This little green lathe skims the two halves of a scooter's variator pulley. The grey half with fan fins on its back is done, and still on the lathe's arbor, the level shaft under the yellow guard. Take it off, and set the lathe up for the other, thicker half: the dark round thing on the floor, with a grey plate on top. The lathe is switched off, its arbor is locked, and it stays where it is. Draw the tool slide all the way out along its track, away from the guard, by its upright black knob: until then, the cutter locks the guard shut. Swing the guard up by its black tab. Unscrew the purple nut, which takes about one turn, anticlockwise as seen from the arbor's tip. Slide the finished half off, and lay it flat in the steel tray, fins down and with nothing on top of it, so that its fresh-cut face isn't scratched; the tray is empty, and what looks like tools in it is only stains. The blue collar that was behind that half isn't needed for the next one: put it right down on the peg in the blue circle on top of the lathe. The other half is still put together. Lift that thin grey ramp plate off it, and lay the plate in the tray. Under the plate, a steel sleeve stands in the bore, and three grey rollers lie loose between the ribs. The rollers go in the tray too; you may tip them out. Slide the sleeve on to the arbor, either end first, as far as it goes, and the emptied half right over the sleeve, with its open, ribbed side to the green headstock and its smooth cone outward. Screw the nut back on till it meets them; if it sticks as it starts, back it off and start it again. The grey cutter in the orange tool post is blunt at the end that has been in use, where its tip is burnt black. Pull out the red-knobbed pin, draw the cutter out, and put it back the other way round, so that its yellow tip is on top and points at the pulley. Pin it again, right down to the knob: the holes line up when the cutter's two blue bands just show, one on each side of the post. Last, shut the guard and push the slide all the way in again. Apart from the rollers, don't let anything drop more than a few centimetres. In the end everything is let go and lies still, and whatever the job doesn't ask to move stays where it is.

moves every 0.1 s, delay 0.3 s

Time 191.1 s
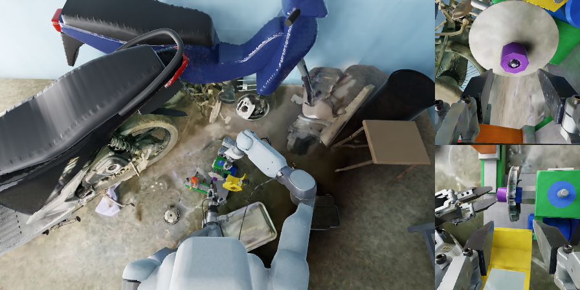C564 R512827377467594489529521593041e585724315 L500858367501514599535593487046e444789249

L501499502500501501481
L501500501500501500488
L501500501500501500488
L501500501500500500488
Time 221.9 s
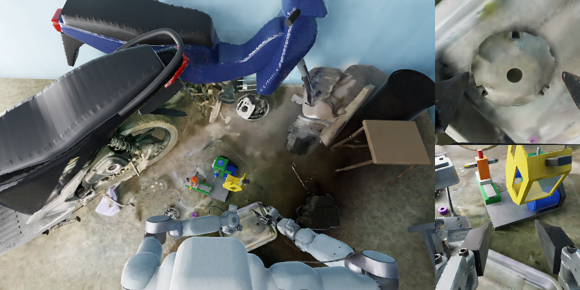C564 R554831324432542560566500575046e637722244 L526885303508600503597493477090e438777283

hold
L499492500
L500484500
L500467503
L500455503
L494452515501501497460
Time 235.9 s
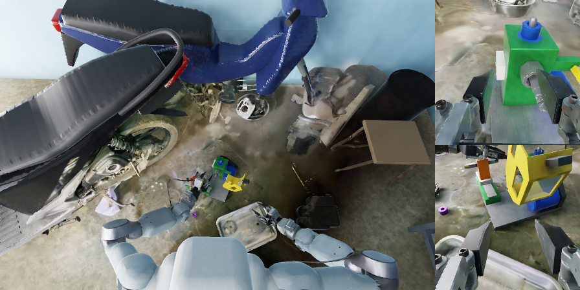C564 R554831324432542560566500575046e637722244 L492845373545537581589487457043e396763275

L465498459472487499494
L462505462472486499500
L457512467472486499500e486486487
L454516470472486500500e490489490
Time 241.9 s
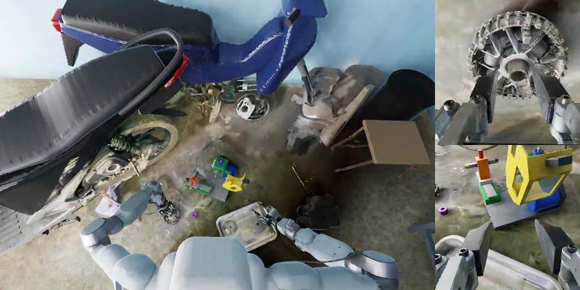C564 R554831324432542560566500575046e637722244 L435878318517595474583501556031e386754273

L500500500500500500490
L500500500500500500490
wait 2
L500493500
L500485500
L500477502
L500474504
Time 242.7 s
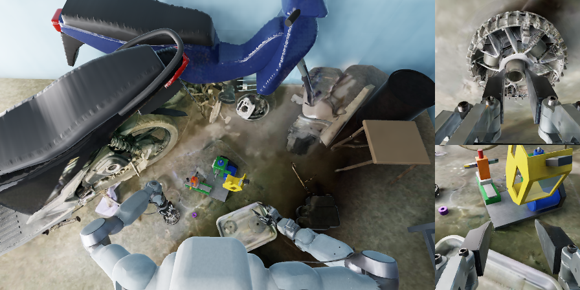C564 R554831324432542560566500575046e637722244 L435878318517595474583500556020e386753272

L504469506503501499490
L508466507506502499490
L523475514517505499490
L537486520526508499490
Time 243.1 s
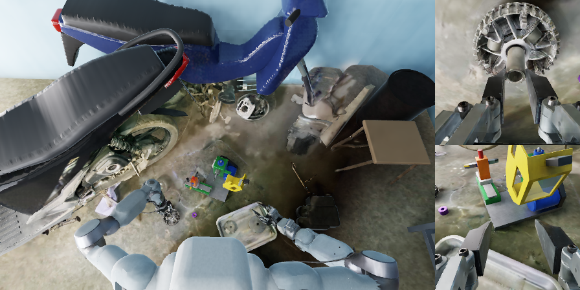C564 R554831324432542560566500575046e637722244 L435870317517595474583500556020e382750271

L552492515530511497490
L554493516533512496490e498509476
L555494514533512496490e503515477
L554494515534511497490
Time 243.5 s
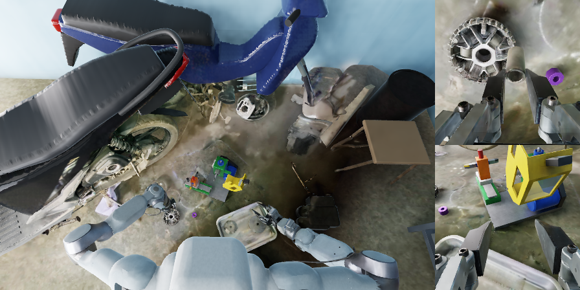C564 R554831324432542560566500575046e637722244 L444862326516599502587485547020e377746265

L555495515534511497490
L553498513532511497490
L547500515531510498490
L541502517530509498490
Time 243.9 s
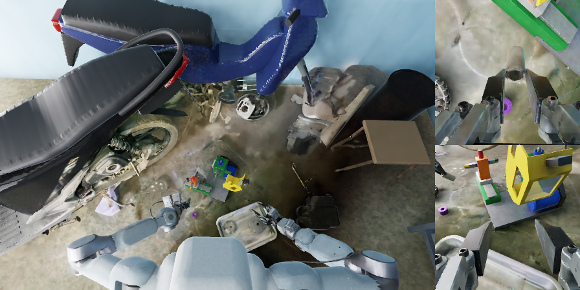C564 R554831324432542560566500575046e637722244 L465858336524584549592464516020e379752257

L532505519524507499490
L523508522520505500490
L517506527516504500490e529523500
L513508528512503501490e528520500
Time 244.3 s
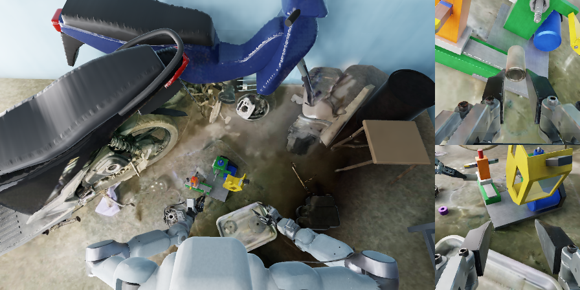C564 R554831324432542560566500575046e637722244 L486855343537552577590460483020e389765255

L506505527510501500490
L505504522508501500490
L500502515505500501490
L498499509e504503498
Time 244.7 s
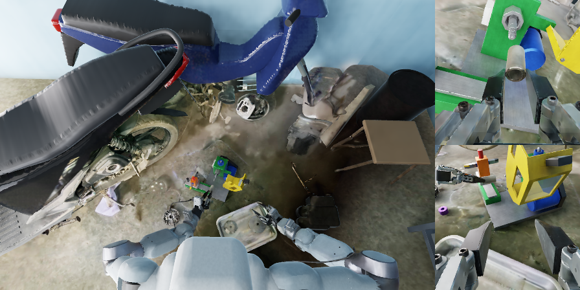C564 R554831324432542560566500575046e637722244 L496857353544533584588464469020e401774256

L498498504e501501496
L499499501
hold
L500498502
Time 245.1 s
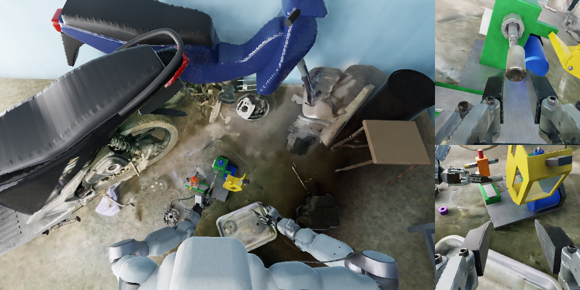C564 R554831324432542560566500575046e637722244 L497858357544529585588466466020e405776257

L500498502
L500498502
L499498502
L499498502
L500499502
L500499502
L500499501
L500499501
L500499502
L500499502
L500499501
L499499501
L499499502
L499499502
L499499502
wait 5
L501499503499499500490
L502499506498498500490
L503498506499498500490
L504497506e506505494
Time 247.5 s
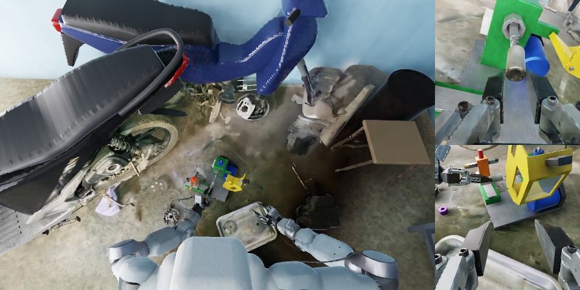C564 R554831324432542560566500575046e637722244 L496858357544529585588466467020e405776257

L504499505e506505493
L502501504
L500500500
L500500500
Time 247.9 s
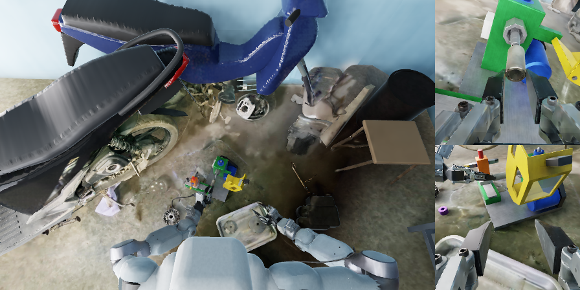C564 R554831324432542560566500575046e637722244 L497857360542530586589466468020e407777256

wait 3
L502500502
L503500505
L502500506
L502500506
L502501506e506504496
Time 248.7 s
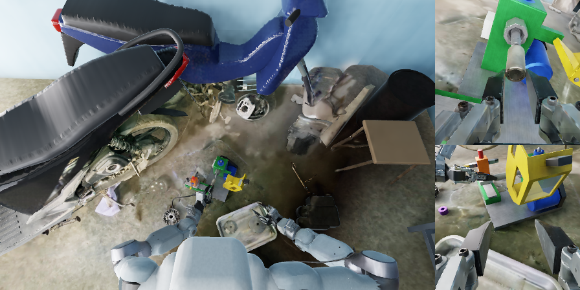C564 R554831324432542560566500575046e637722244 L498857361542530586589466469020e408778256

L503500506e506504495
L501501505
L502501505
L502500505
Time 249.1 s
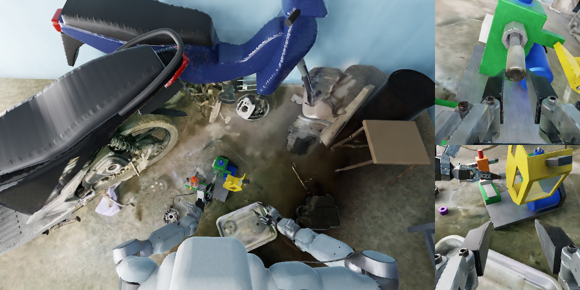C564 R554831324432542560566500575046e637722244 L499857364542530586589466469020e410779256

L502499507
L502500507
L502500506e506503498
L502500506e506504497
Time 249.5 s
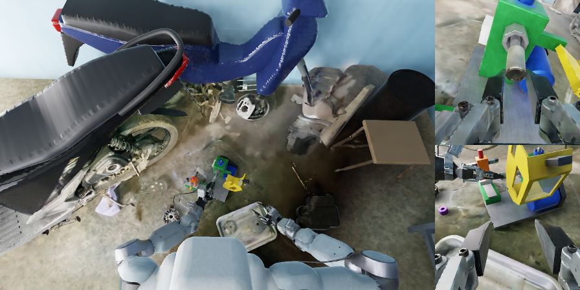C564 R554831324432542560566500575046e637722244 L500857366542530586589466469020e411779256

L502500506
L502500505
L502500506
L502500507
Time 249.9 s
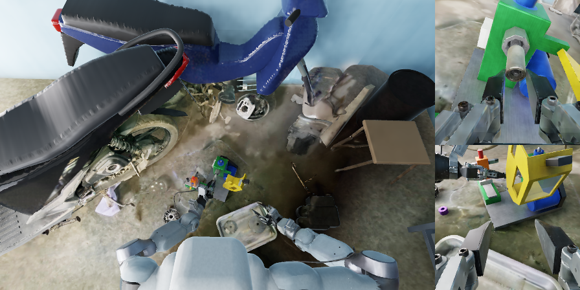C564 R554831324432542560566500575046e637722244 L501857368542530586589466469020e413780257

L502500506
L502500506
L502500507
L502500507
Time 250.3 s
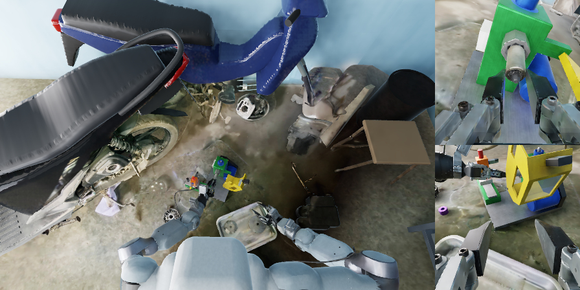C564 R554831324432542560566500575046e637722244 L501857371542530586589466469020e415781258

L502500506
L502500507
L502500506
L500500500
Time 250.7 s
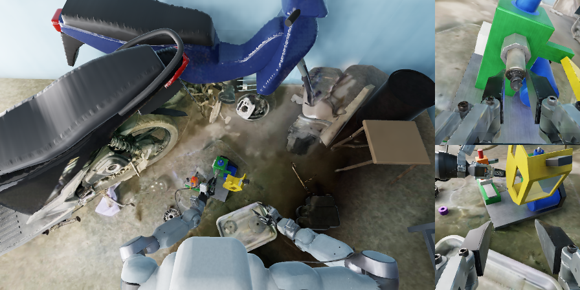C564 R554831324432542560566500575046e637722244 L502857373542530586589466469020e416781259

hold
hold
hold
L500500501500500500515
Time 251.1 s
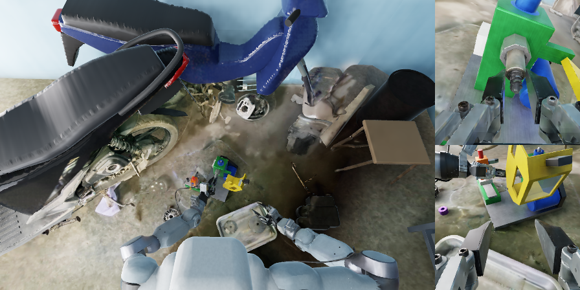C564 R554831324432542560566500575046e637722244 L503858373542530586589466468020e417781260

L500500501500500500515
L500500500500500500511
hold
hold
hold
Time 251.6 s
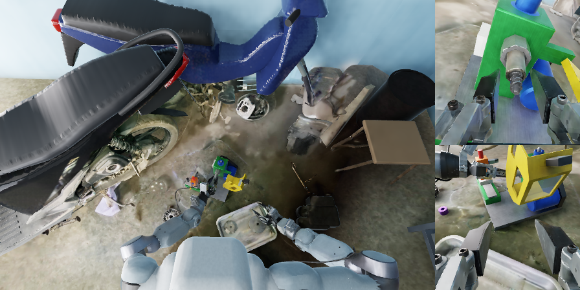C564 R554831324432542560566500575046e637722244 L503857374542530586589466468032e417781260

hold
L497500492
L494499484
L487499469
L483498458
L475498450497500501466
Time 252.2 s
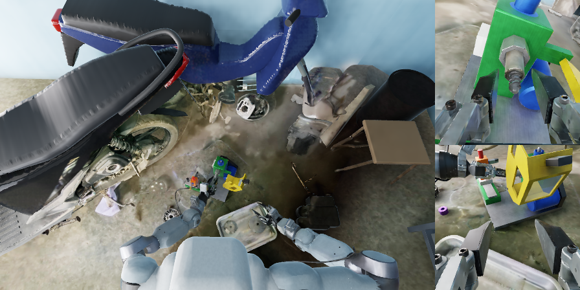C564 R554831324432542560566500575046e637722244 L502857372542530586588466468033e415780258

L468497449494500502466
L459501455484499505479e455473470
L454507461476498508500e455468478
L451500469474497509500
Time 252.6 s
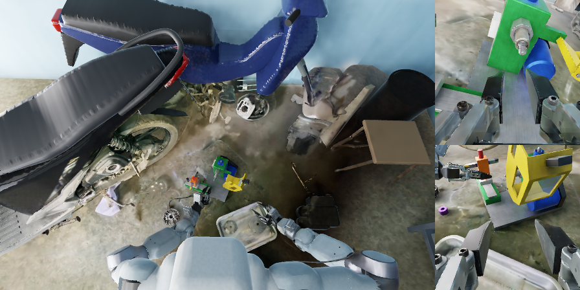C564 R554831324432542560566500575046e637722244 L492857356541533585589467470012e403776249

L452502469473497510500
L452502469473497511500
L451503471472497511500
L449503474473497511500
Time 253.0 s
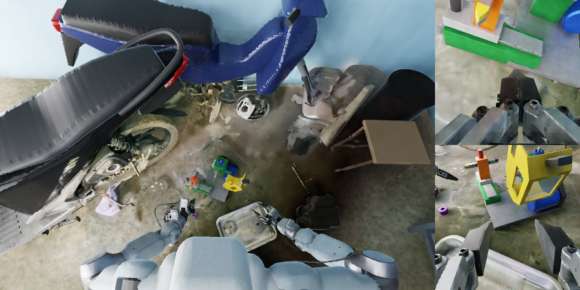C564 R554831324432542560566500575046e637722244 L470862339531567568595471486000e386763242

L447504476474497511500
L453508478474497511500
L457510484476497511500
L477512494483498508500
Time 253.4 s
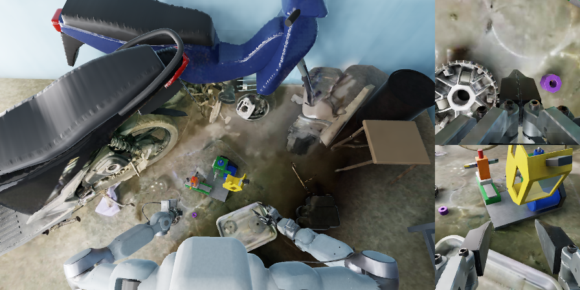C564 R554831324432542560566500575046e637722244 L449866324515593533599484500000e378754246

L490513502489498506500e511505531
L498508502494499502500e504499523
L494502504
L497501499
